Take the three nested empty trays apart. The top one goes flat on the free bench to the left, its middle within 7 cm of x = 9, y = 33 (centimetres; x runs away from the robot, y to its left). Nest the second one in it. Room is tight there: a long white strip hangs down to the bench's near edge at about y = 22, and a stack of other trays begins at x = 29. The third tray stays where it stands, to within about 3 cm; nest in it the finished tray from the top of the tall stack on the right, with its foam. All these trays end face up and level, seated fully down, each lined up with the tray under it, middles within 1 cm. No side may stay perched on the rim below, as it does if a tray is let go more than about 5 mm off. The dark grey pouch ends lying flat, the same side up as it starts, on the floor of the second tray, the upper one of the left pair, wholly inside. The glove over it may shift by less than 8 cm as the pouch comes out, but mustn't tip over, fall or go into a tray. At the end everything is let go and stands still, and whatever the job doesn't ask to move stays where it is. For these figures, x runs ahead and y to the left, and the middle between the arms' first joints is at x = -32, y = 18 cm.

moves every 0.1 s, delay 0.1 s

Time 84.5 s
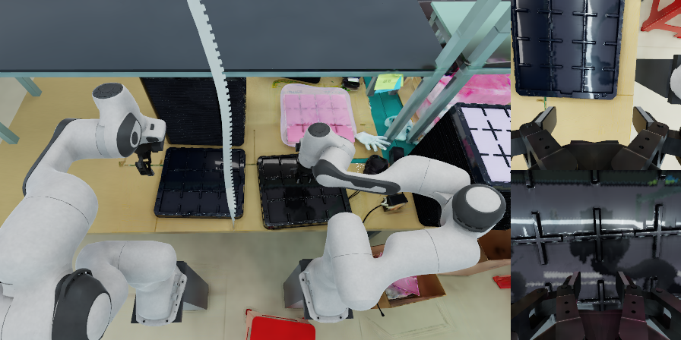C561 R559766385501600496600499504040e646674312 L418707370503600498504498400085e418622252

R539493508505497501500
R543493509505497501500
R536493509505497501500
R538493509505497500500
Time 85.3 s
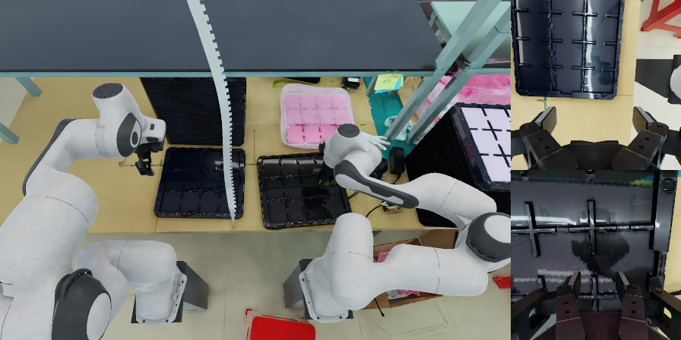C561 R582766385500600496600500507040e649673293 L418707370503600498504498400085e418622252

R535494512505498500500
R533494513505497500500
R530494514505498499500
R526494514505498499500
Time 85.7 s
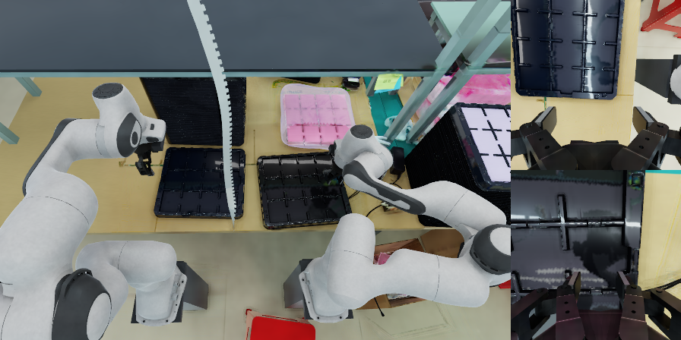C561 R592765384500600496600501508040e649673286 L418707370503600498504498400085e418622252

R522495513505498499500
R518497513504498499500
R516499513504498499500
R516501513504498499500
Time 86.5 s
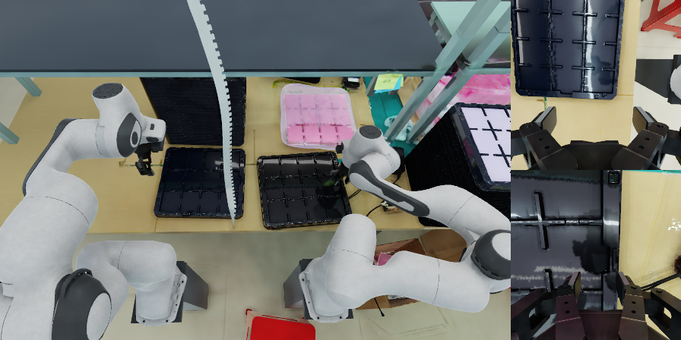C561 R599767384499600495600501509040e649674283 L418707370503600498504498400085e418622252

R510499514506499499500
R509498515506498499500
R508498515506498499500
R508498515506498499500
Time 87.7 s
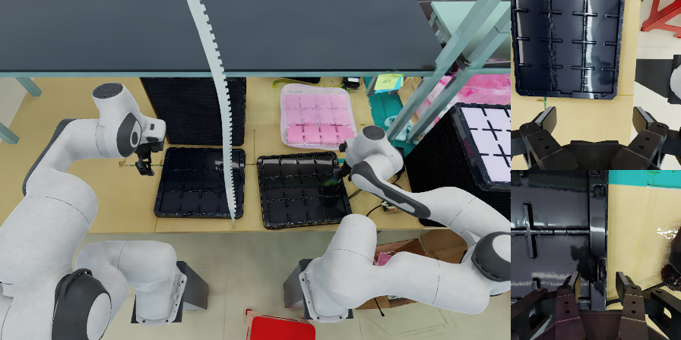C561 R602766387501600500600499510040e649674282 L418707370503600498504498400085e418622252

R498500500
hold
hold
R502500498
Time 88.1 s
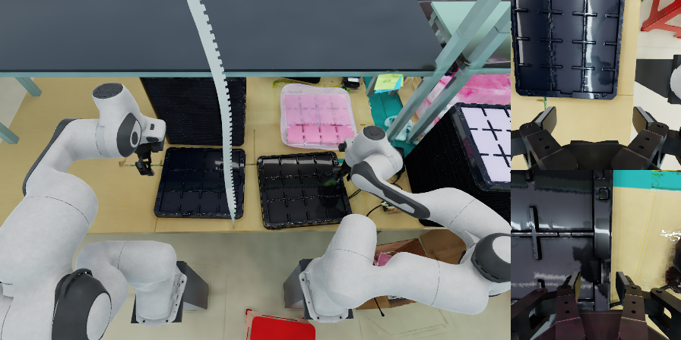C561 R601767388499600501600501510040e650676281 L418707370503600498504498400085e418622252

R502500498
R502500499
hold
hold
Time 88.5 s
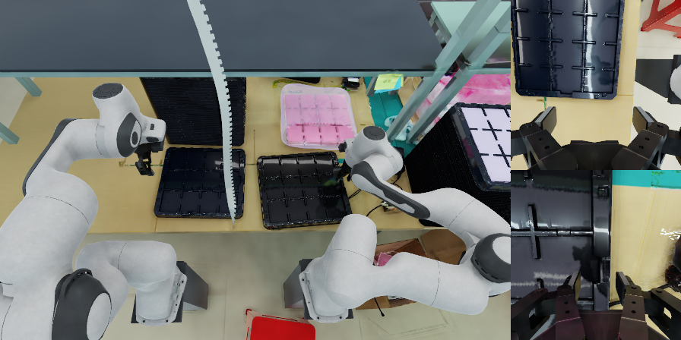C561 R601767387499600501600501510040e650676281 L418707370503600498504498400085e418622252

hold
R500505500
R500511500
R499518500
R498523500
R495524502
R494523504
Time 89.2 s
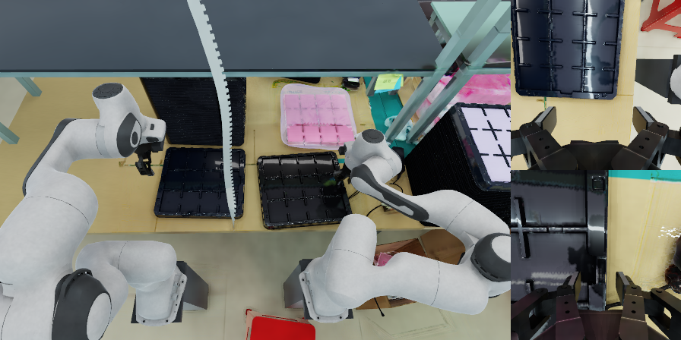C561 R603771386501600500599499510040e650677281 L418707370503600498504498400085e418622252

R494516506
R494509507
R495503507501501500460
R496502507501501500460
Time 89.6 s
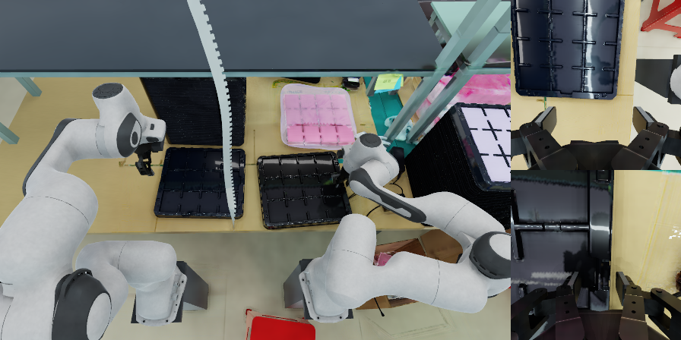C561 R602776386500600500599500511040e650679282 L418707370503600498504498400085e418622252

R496502507501501500460
R499503505500502500474
R498504504500502500480
R498504504500502500480
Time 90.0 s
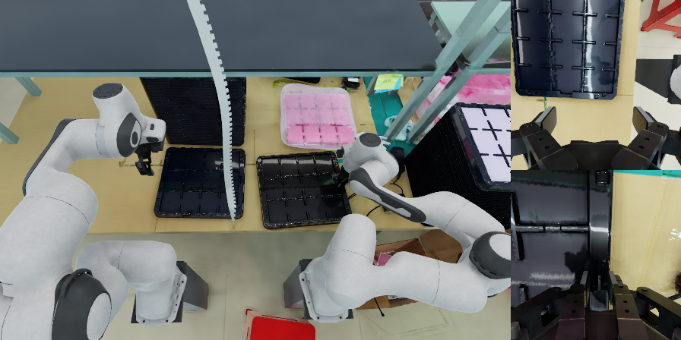C561 R602775386500600501599500512020e650679282 L418707370503600498504498400085e418622252

R498504504500502500480
R498504504
R498504504
R498504504
R498504504
R498499501
R498494499
R498485499
R498476499
R498470499
R498468497
R497476494498502502490
R496485492497501502490
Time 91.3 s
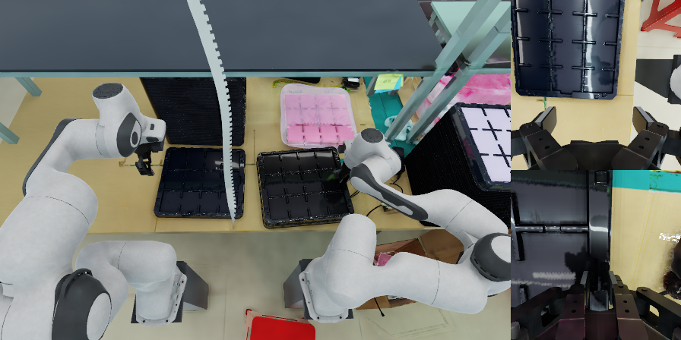C561 R603769389502600503599498511020e650678282 L418707370503600498504498400085e418622252

R495492490497501502490
R495495490497500502490
R495495491497500502490
R495495491497500502490
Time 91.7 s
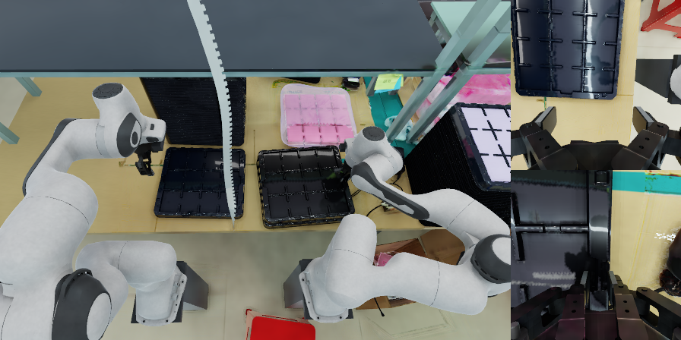C561 R603767389501600502599499510020e650678281 L418707370503600498504498400085e418622252

R496495492
R499495494
R501497495
R502499496
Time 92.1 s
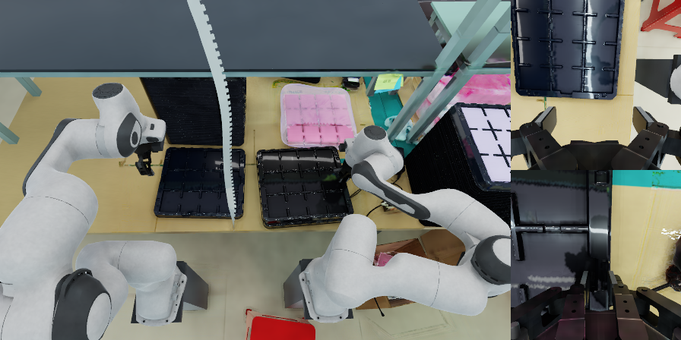C561 R601766387498600500599502510020e650677281 L418707370503600498504498400085e418622252

R503500498
R502501499
hold
R500500502
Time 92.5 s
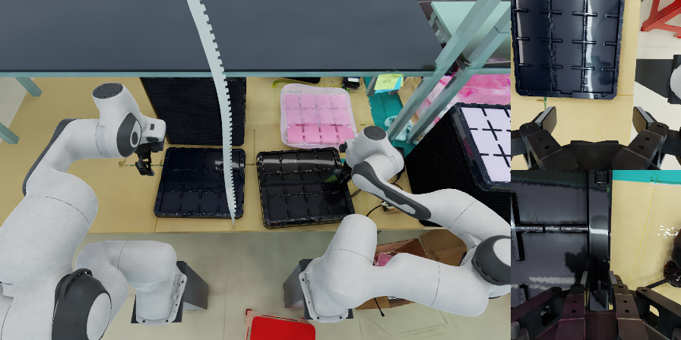C561 R602766386500600499599500510020e649676280 L418707370503600498504498400085e418622252

R499500503
R498500503
R498500503
R498500502
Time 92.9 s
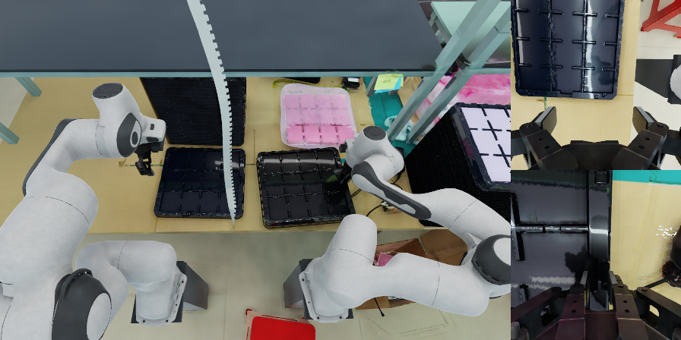C561 R602766386500600500599500510020e649675280 L418707370503600498504498400085e418622252

R499500502
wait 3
R491500502500502500490
R484500502500503500490
R470500503501506500490
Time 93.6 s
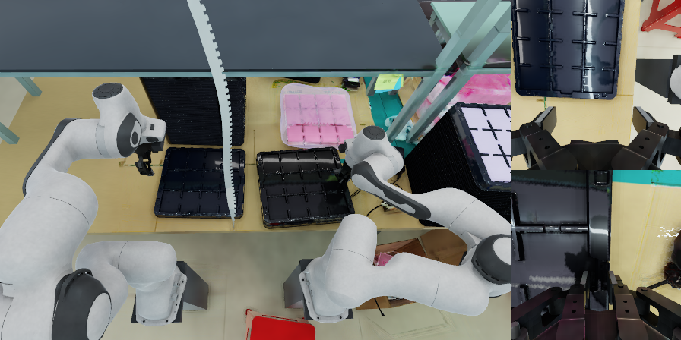C561 R601766386500600500599500511020e649675281 L418707370503600498504498400085e418622252

R458499503501508500490
R459499502501508499490
R457499502500507499490
R457498502501507499490
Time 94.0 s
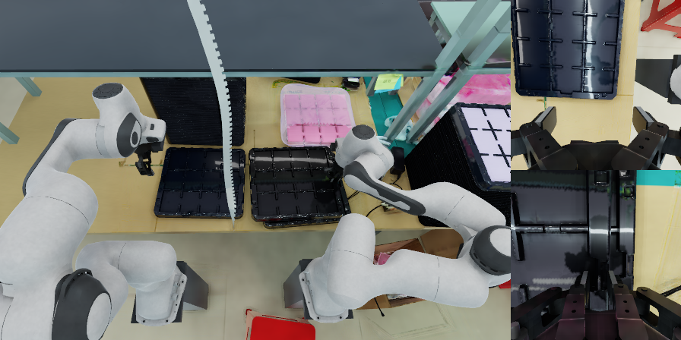C561 R588765387499600500600501506020e650675288 L418707370503600498504498400085e418622252

R463498502501507499490
R461498502501506498490
R459499503501505498490
R463499503501505498490
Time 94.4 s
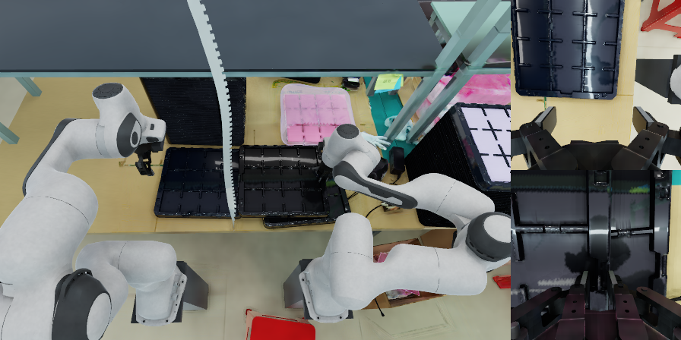C561 R576765387499600500600501502020e649675297 L418707370503600498504498400085e418622252

R460500503501504498490
R459500504501503498490
R464500504501503498490
R463500505501502498490
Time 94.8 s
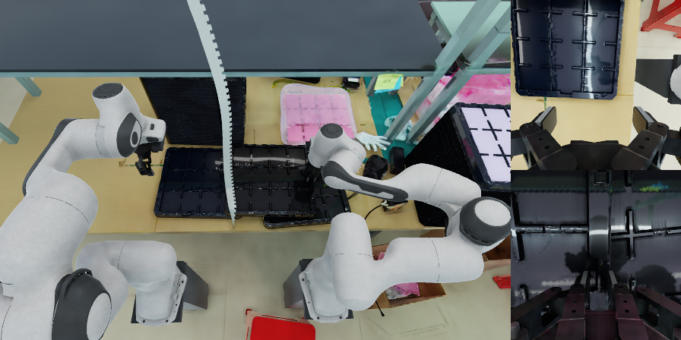C561 R564765387499600500600501501020e648675306 L418707370503600498504498400085e418622252

R462500507501502498490
R466500508501503498490
R463500509501503498490
R461500510501503499490
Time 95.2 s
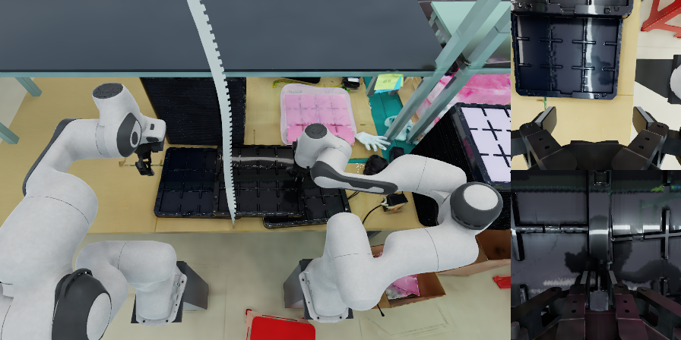C561 R552765387499600500600501502020e645675317 L418707370503600498504498400085e418622252

R465501509500503499490
R463502508500503499490
R461502507500503499490
R465503506500503498490
